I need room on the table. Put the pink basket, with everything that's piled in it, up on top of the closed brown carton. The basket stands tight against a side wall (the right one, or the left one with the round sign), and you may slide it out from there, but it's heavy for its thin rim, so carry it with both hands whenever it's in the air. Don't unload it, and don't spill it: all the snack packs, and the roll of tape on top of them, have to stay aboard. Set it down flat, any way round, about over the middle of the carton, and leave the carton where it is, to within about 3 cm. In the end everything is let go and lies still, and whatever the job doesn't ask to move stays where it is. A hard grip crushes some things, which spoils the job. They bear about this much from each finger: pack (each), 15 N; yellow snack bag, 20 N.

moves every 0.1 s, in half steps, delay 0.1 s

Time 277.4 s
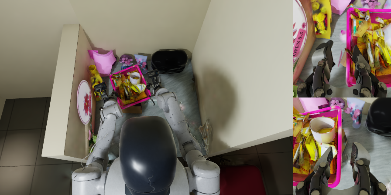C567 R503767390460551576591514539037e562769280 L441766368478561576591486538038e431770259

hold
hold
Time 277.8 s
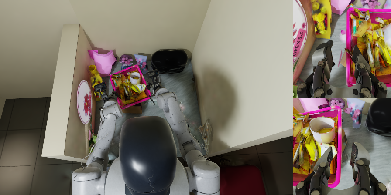C567 R503767390460551576591514539037e562769280 L441766368478561576591486538038e431770259

hold
hold
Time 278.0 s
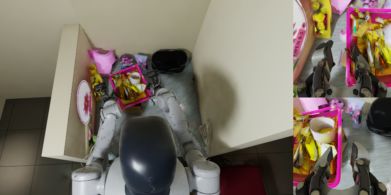C567 R503767390460551576591514539037e562769280 L441766368478561576591486538038e431770259

hold
hold
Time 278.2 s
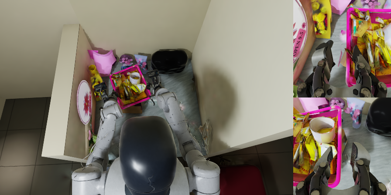C567 R503767390460551576591514539037e562769280 L441766368478561576591486538038e431770259

hold
hold
